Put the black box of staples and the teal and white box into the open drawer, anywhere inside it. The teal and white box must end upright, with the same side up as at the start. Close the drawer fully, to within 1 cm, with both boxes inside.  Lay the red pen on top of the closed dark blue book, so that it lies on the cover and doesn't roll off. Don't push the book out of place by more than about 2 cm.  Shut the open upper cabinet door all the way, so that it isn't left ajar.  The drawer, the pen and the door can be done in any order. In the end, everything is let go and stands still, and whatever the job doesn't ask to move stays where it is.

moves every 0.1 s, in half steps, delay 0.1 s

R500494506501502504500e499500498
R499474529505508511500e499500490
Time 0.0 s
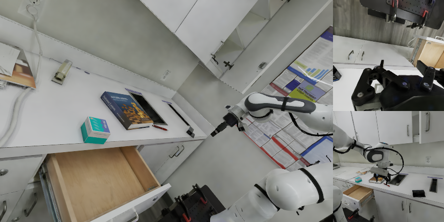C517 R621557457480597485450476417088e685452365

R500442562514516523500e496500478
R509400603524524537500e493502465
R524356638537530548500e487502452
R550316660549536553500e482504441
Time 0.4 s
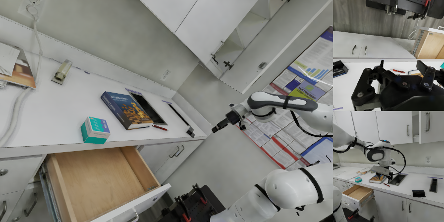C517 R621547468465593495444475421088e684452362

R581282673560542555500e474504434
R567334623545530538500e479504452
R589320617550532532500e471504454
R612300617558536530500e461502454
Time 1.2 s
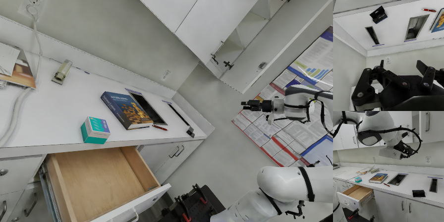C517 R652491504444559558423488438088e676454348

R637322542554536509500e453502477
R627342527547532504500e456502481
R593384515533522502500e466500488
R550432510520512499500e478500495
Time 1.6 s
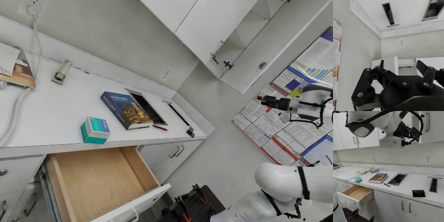C517 R671468509453541578414496450088e671454345

R521466509512506497500
R507484511507504496500
R504488509505502497500
R504490509505502497500
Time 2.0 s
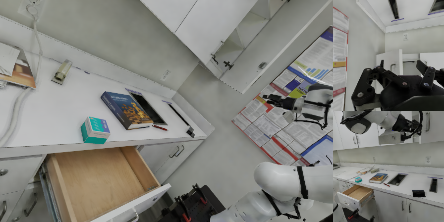C517 R673465509454538580413497451088e670454344

R506490509505502497500
R506492509
R506496507
R503498505
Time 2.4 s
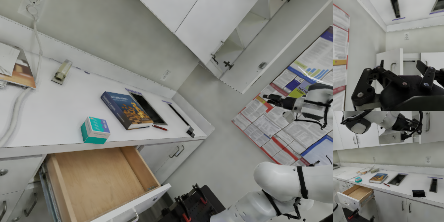C517 R673464509455537581412499452088e669454344

R502498506
hold
hold
hold
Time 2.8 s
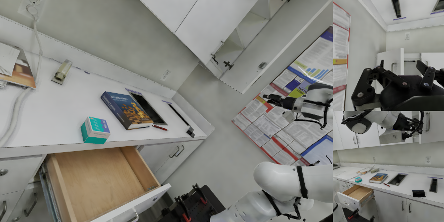C517 R673464510455537581412500452088e669454345

hold
hold
hold
R498504517500496500489
R495508536500494500489
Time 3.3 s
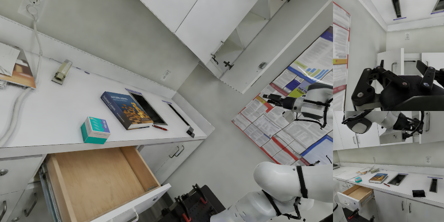C517 R673464510455537581412500452085e669453346

R492514564500490500475
R487518586498486501483
R485520599498482501469
R484520605498480501479
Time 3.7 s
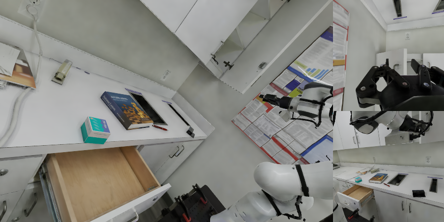C517 R672467519453537580414500449057e670451355

R486518605498478501470
R486516605500478500480
R481512602500478500467
R476512599500478500475
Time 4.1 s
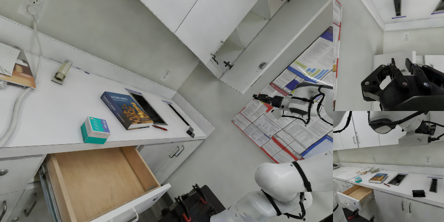C517 R671471534446537576418500442026e670450371

R458508585500476500476
R444504571500476500486
R432500547500478500493
R426494524500480500500
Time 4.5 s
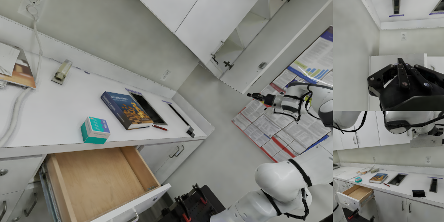C517 R664473545439537570424500435002e669450384

R437490506500484500500
R449488495500488500500
R460488490500492500500
R466492488498494501500
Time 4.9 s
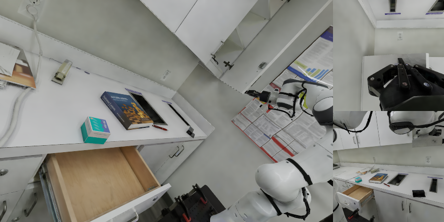C517 R657473547436537567427500431001e668451388

R449494488
R435494488
R414494489
R398494490
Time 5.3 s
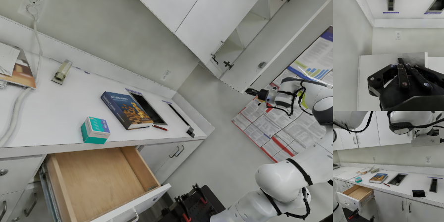C517 R650472548435537566429501430001e667451388

R387498488
R387500486
R390500490
R395500493
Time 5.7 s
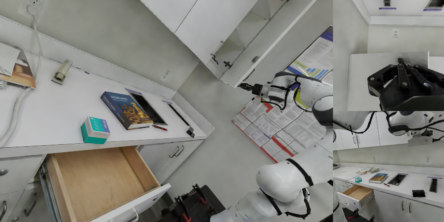C517 R634472549435537566429502429001e665451389

R401502499
R402504505
R402504513
R402500522
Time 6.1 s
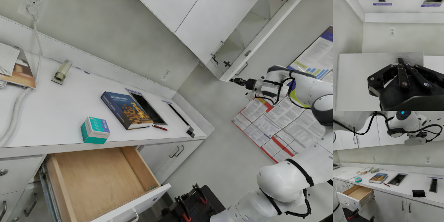C517 R620473550434537566429501429001e662451390

R402496530
R402496536
R403494542
R403494546
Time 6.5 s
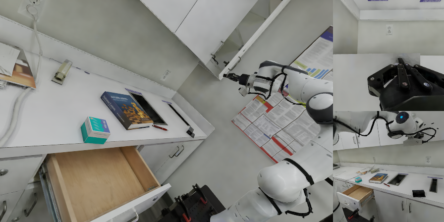C517 R606473554434536566429500429001e659453395

R406494552
R406492558
R412492558
R422490556
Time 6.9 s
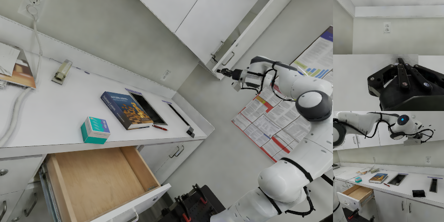C517 R594473560434537565430499429001e654456403

R432490549
R443488544
R454488537
R461486531
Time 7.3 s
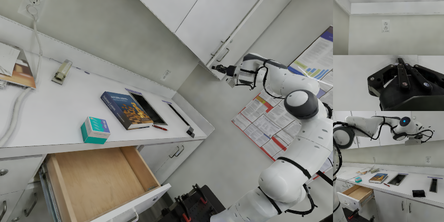C517 R586474566434537565430499429001e650460410

R469486523
R472486520
R475486517
R479486514
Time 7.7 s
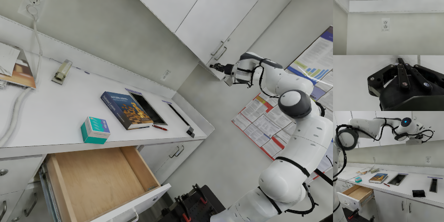C517 R583474569434537565430499429001e648463414

R477488514
R476488512
R478488512
R481488507
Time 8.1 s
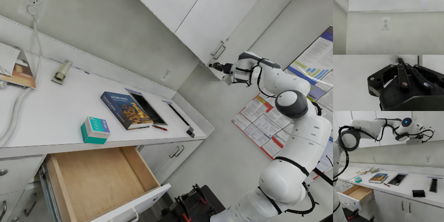C517 R582474570434537565430499429001e647464415

R481488507
R481488507
R481488507
R481488507
R481488507
R481488507
R481488507
R491500498499504496500
R503514489497506495500
R520532474492508492500
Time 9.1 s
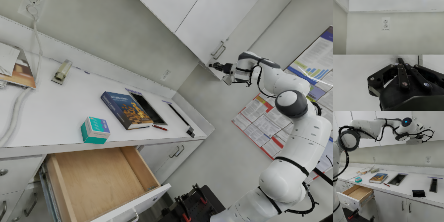C517 R582474570434537565429499429001e648464415

R534550458489510488500
R547558442486510487500
R555556428484510486500
R561554418484510486500
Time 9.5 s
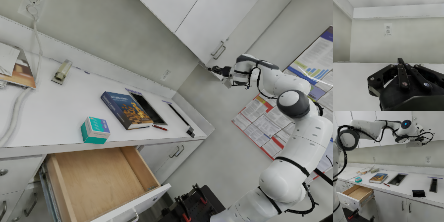C517 R586482569438543566427499432001e649462412

R564556413484510486500
R562560413482510486500
R561566416480512487500
R558570421478516487514
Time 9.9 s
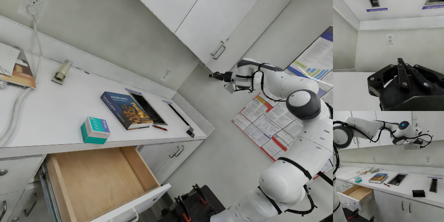C517 R595491562443550565424499435001e652458406

R557574425476518488500
R552576430474522488505
R549578435473524491495
R545580443471526491500
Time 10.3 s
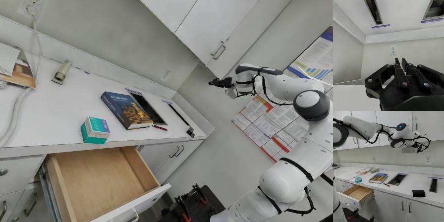C517 R602503556452561563419496442009e654456402

R540582448469530494506
R540584454467532494512
R537584459467534494510
R536584464467534494510
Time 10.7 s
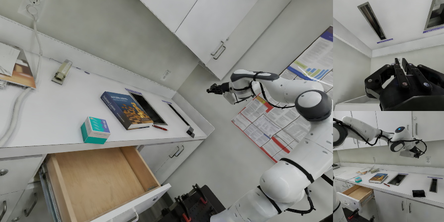C517 R608516552463571559411491455020e654455401

R535586466465534495506
R535590468464534495510
R536592470463534493506
R536592472463534493510
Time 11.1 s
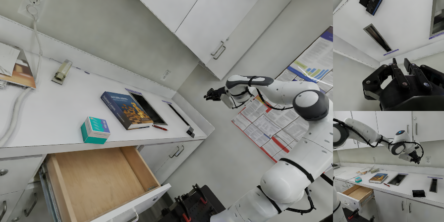C517 R612529549473581552405486471032e653456403

R537590474464534491506
R535588476464534491510
R534584481464534491506
R535582485464534491510
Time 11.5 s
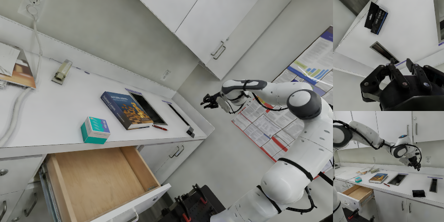C517 R617544546481589541402485488044e651459407

R536580486464536491506
R536580488466536488511
R536580488466536488506
R537580490465536486510
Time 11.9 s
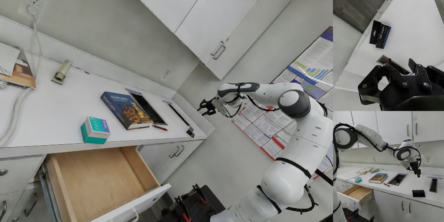C517 R621557544488595527401485506057e648463413

R537576490465534486505
R530550494474526488506
R526542495479524489507
R524534496481522491506
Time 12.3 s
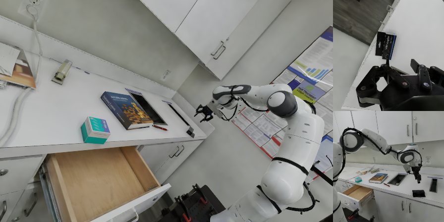C517 R624569543493599515402490520062e645468420

R525530491481522491506
R523526494481520492500
R519514495486516493500
R515508496488514493500
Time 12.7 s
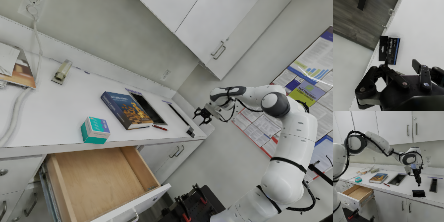C517 R627575542496600508404494527069e643471423

R513504495488514495500
R513504493488514495500
R513504495488514495500
R515506494488514495500
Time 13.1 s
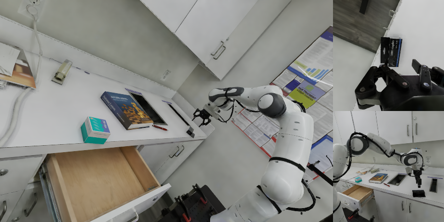C517 R627578542498600505405496530069e642474426

R513506495489514497500
R511502495491512496500
R509494496493510496500
R507490494495508495500
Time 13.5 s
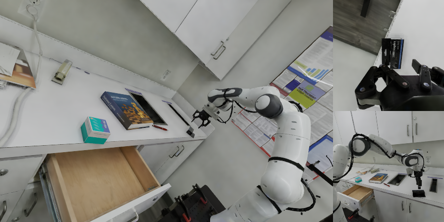C517 R628580542498600502405497533069e642475427

R507486494495508497500
R506486492495508497500
R506486492495508497500
R507486494497506497500
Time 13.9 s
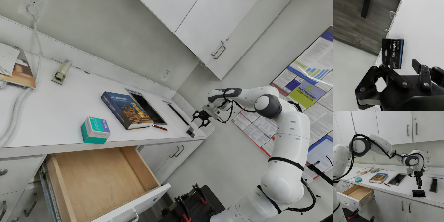C517 R629580541498600501406498534069e642476428

R505490495
R503494495
R501498496
R499500496
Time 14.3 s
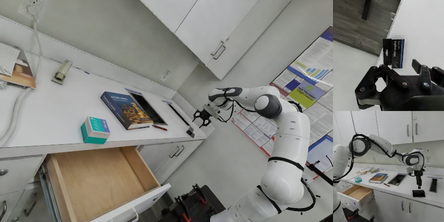C517 R629579541499600500407499536069e642476428

hold
R503500497
R505500497
R505500497
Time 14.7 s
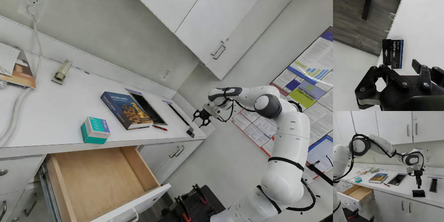C517 R629578541499600500407499536069e641476427

R503500497
hold
hold
hold
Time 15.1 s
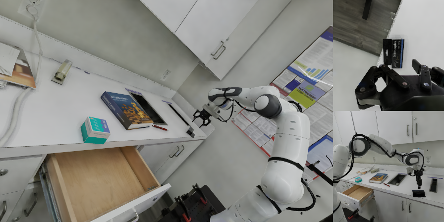C517 R629578541500600500407500536069e641476427

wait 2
R499514498
R498528499
R498548501500498500500
R495560505
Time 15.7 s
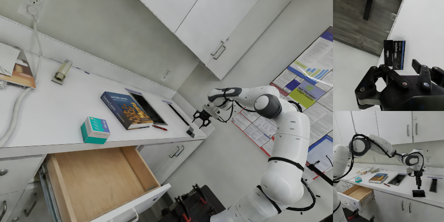C517 R630581539500600498407501536069e641476428

R493556512
R491554515505496503500
R492548517505496503500
R492542517505496505500
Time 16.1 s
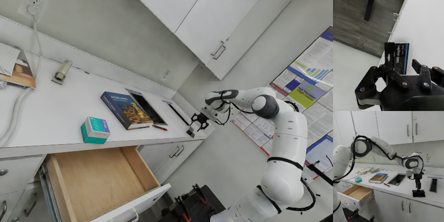C517 R630588539502600498407502535069e640478429

R492536517505498505500
R492532517505498505500
R492530517506498507500
R490530517506498507500
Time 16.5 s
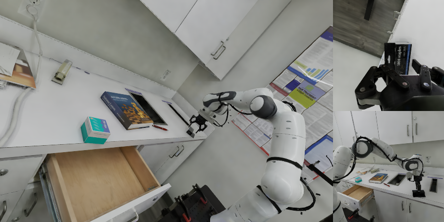C517 R630592539503600498407503535069e639479430

R490530515504498507500
R490528515504498507500
R490522517504498507500
R490516517504498507500
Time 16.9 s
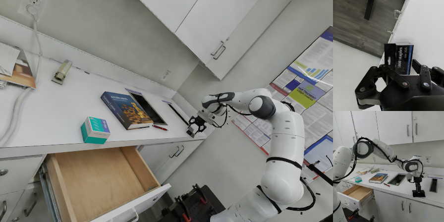C517 R630594539503600498406504535069e639480431

R488512518504498509500
R488510518504498509500
R488510518504498509460
R491510515504498507460
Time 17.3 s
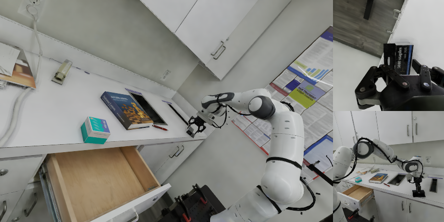C517 R629595539502600499406502535065e639481431

R497508511503498505460
R498504509501498502460
R499502504500498500460
R499500502500498500460
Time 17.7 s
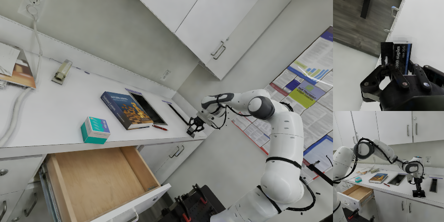C517 R629596541500600500406500535040e639481432

R499500502500500500460
R499500502500500500460
hold
hold
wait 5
